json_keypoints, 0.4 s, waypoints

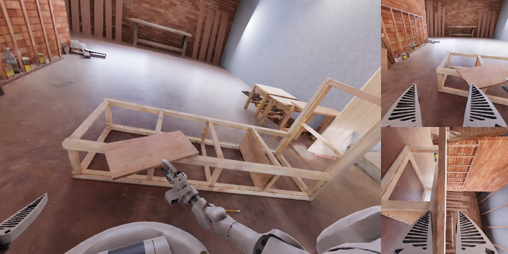R 600 -189 327, 92 40 -4, 4 2 100, 58. L 335 252 558, 93 -1 -36, -1 -100 1, 119. Base. Head -23 36. Camera 44 6 985, 75 -39 -53, -31 -92 24
{"right": {"points": [490.0, -236.9, 331.4, 598.7, -190.0, 287.5, 601.4, -188.5, 365.7]}, "left": {"points": [222.8, 253.2, 600.6, 334.2, 182.5, 558.0, 335.5, 321.2, 557.3]}, "base": [0.0, 0.0, 0.000], "head": [-0.402, 0.631]}

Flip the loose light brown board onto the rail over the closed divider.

{"right": {"points": [450.5, -254.8, 352.9, 559.1, -208.6, 307.5, 562.6, -207.4, 387.2]}, "left": {"points": [222.8, 253.2, 600.6, 334.2, 182.5, 558.1, 335.5, 321.2, 557.4]}, "base": [-0.9, -0.1, -0.001], "head": [-0.402, 0.629]}
